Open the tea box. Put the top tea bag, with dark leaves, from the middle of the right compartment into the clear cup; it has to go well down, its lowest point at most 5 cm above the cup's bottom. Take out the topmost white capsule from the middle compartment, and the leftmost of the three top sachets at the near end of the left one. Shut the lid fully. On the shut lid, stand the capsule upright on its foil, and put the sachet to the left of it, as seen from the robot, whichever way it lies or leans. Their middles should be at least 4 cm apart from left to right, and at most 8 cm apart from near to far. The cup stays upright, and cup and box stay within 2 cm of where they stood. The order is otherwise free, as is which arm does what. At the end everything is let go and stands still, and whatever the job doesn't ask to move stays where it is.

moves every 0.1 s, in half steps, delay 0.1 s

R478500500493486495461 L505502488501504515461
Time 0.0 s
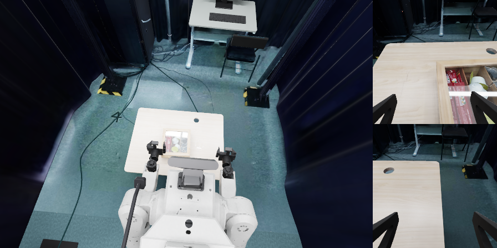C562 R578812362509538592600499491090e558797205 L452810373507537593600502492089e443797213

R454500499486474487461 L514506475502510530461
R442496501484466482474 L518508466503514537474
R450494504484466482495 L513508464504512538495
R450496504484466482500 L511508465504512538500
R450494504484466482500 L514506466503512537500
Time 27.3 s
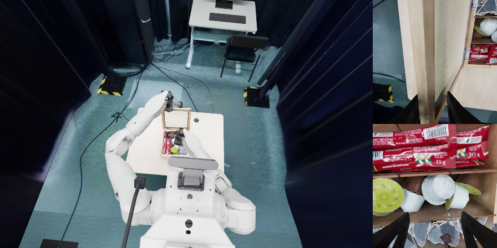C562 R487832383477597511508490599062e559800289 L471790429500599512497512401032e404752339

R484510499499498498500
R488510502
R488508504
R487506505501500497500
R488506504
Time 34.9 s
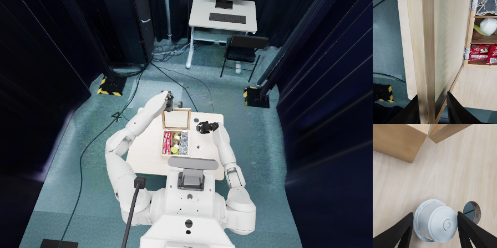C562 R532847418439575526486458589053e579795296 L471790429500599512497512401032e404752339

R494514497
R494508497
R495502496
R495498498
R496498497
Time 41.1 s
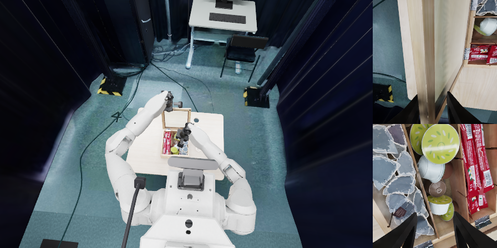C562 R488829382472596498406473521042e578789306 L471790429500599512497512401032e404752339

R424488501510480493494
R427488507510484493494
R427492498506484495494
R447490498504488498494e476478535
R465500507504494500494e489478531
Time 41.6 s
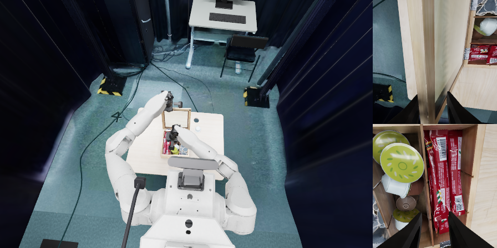C562 R471830379479598499402479505030e569787312 L471790429500599512497512401032e404752339

R479504520
R487510523
R480510508
R474504502501498502500
R477500503
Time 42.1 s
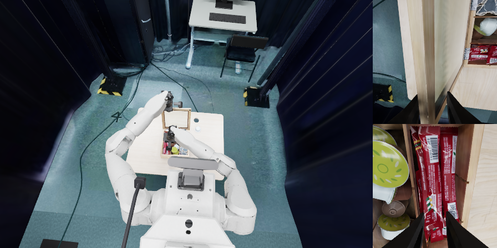C562 R468834380480598500402480505026e566785315 L471790429500599512497512401032e404752339

R483500507
R484502508e496490514
R483502507e496488514
R487498509
R490488515
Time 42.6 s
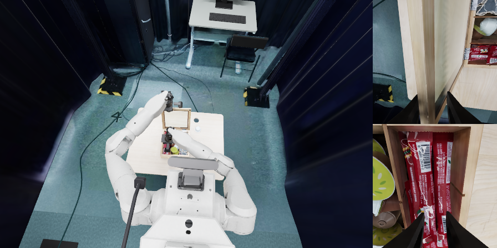C562 R466838379481598500402481505026e564785315 L471790429500599512497512401032e404752339

R493486513
R494486510
R494486510
R494486510
R497490508
R497494504
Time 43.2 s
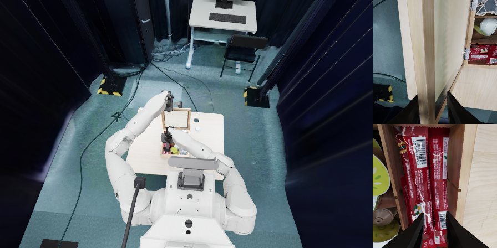C562 R465837381480598501402480505026e564784316 L471790429500599512497512401032e404752339

hold
hold
R496504502500498500500
R496510500
R494514501
R495512498
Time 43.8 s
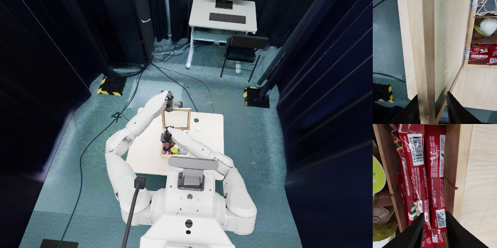C562 R464837382479598501402479505026e563784316 L471790429500599512497512401032e404752339

R496514497
R496516497
R498516496
R497516495
R495516496
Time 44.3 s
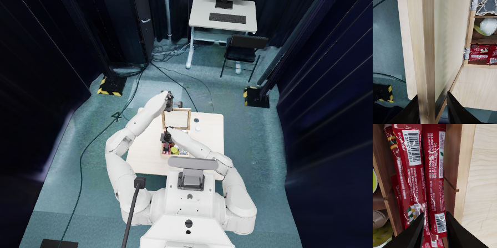C562 R464840382479598501402479505026e562784316 L471790429500599512497512401032e404752339

R495514496
R497516495
R497518495
R499518494
R498518492
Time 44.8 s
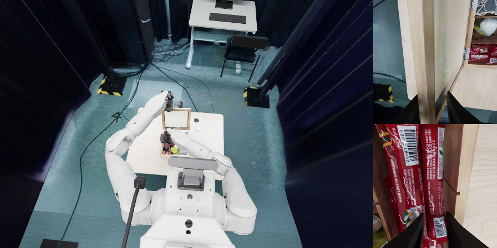C562 R463842383479598501402479505026e561784316 L471790429500599512497512401032e404752339

R498522492
R501520493
R501514493
R501510493
R501510493
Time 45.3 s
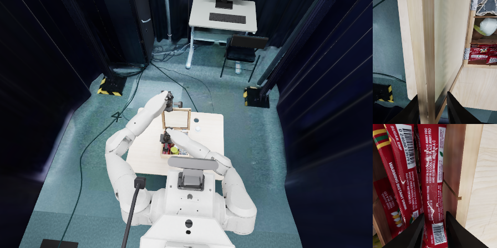C562 R462844383479598501402479504026e560784316 L471790429500599512497512401032e404752339

R503510492
R501510493
R501508493
R501508493
R501508493
R501506493499498498495
R502506495500498500495
R502506495498498501492
R500504496498500501492
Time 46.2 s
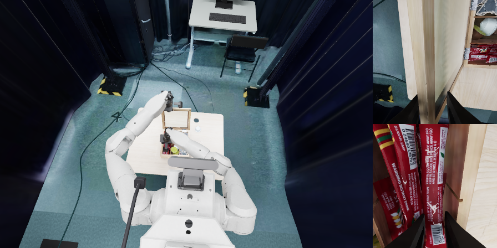C562 R462844382480598502402480503023e560784316 L471790429500599512497512401032e404752339

R498504496498500501495
R500504496498500501506
R501504497
R501504497
R500504496
R500504496
R503504496
R500504496
R504486498
R506470499
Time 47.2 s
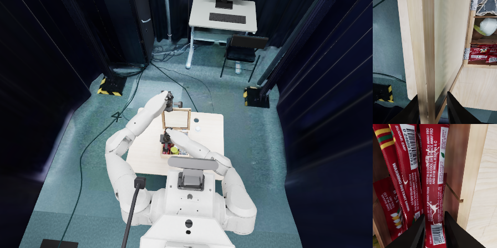C562 R462844382480598502402480503023e560784316 L471790429500599512497512401032e404752339

R513444500
R516422505 Le489476508
R519410510 Le485470510
R514436513 L495492503
R534452514502502499500 L496488509
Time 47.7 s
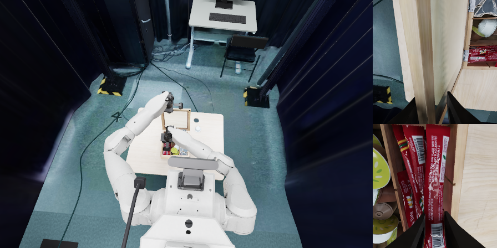C562 R465833380479598499402479503023e565784317 L472792428500599510496510401032e403749340

R560460511499502498500
R569462511e566478515 L503506496e489474508
R576474516499502498500e574474516 L503504496e487470509
R583480515498502496500 L496496500
R585478516498502496500 L497492506
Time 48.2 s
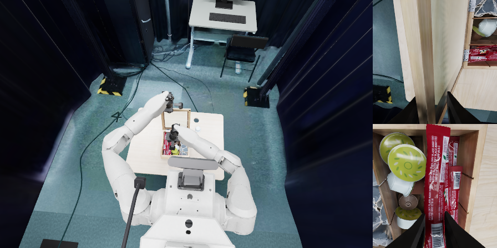C562 R479827379480598495402481504023e577780318 L471791428500599511497511401032e401746341

R564484514
R560486511499502498500e557472511 L501506497
R568484509497502499500e567464512 L501506497e490476507
R579476513499502498500 L501504497e490474507
R568480523 L498496501
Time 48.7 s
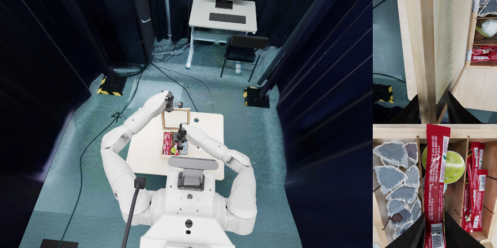C562 R494826378482598491402482505023e591776318 L472792428500599510496510401032e399744340

R565484516499502498500 L497486486511500499500
R567484508e561462504 L498492458520500499500
R575482506497500499500e571454506 L497496438522502500500
R570480517 L493510452514502502500
R570476526503504496500 L494514454514502502500
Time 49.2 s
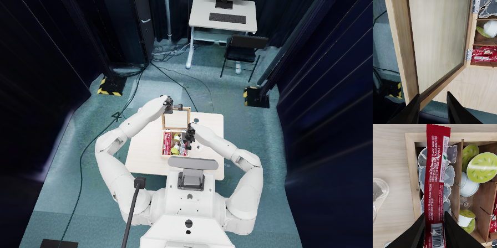C562 R508827377483598487401484506023e602771317 L472786423501597524497524403032e392744336

R570480513499502498500 L495508453521500500500
R577482505496502497500e559458496 L499508437522500500500
R565486511e549458504 L495514453512500501500
R567480519501502497500 L495516455513502500500
R568474518500502500500 L496514450520500499500e477544444
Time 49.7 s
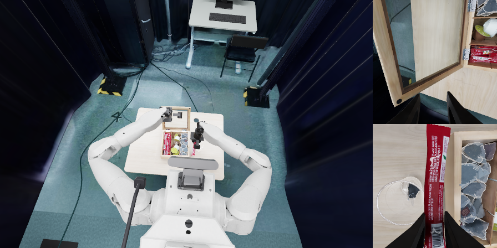C562 R525826378487598484401488508023e615764315 L471786413501591541497541409032e384748325

R575480510497500499500 L498514436522500500500e484576422
R562484510e541462497 L502530440512502501500e498578431
R532484513e526464507 L503540424520502499500e496594407
R507480517 L507544406529502499500e498608379
R495478516 L511540404530502498500e504612369
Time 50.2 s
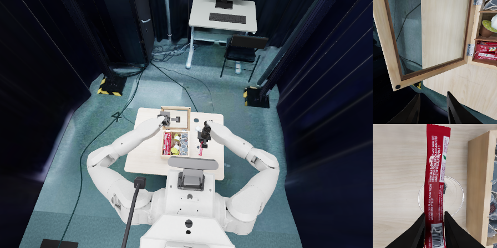C562 R536826378488598482401489508023e622759314 L468786406500584553497553416032e381758314

R495482512 L507544393537502497500e503616342
R496484509 L505552380544502497500e503618316
R496486509e507478512 L506554377544502497500e506612309
R497488508e507478512 L505562367550502496500e506612280
R503488510 L504570358554502496500e511612250
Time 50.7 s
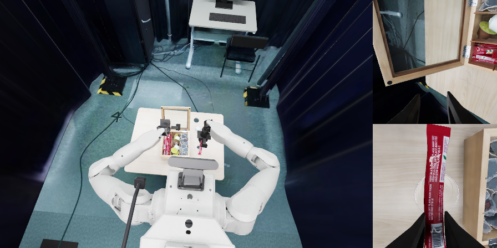C562 R534825378486597482401488507023e622757315 L468790398500576565498565424032e382769300

R502492508 L503562372548502497500e521602268
R501504497 L503560372548502497500e528598261
R503504496 L502572366554500496500e538594232
R501504497 L501564377548500497500e545586250
Re505484506 L501576368553500497500e555580222
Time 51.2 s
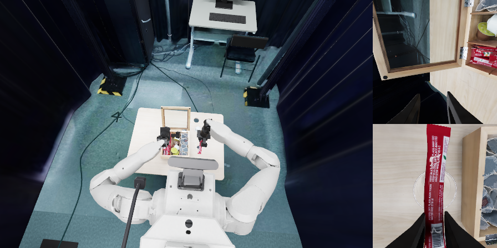C562 R534824379487598483401488507023e622756316 L468795390501566575497575434032e383778285

Re506484508 L499578369553500497500e565572215
R502496504 L500568380546500496500e572566236
R502496504 L500584376548500497500e584556221
L500598371550500496500e596546210
L501590382544500497500e596538235
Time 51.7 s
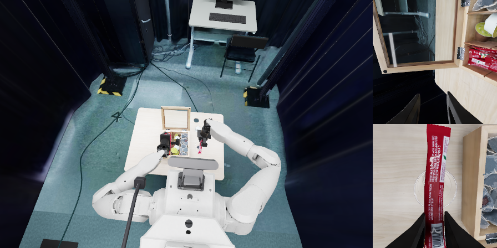C562 R535823379487598483401488508023e622754317 L468801382501552586497586449032e389787262

L500602380546500496500e603526236
L501590391537500497500e598520265
L502608393534500496500e599512281
Re504486507 L504622396532500497500e599504301
Re504484507 L507606410523500497500e585500340
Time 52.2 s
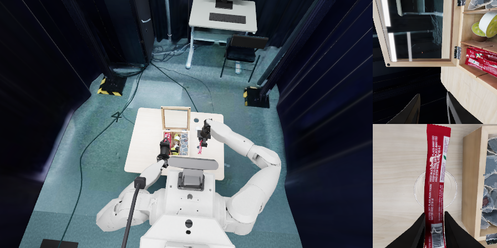C562 R534824379486598483401488508023e623753317 L467809374502535594497594466032e399791238

R502496504 L512614415520502494500e579498366
R500494504 L517590433512502493500e561496405
L518584448503500494500e545498443
L519568467
L519538485
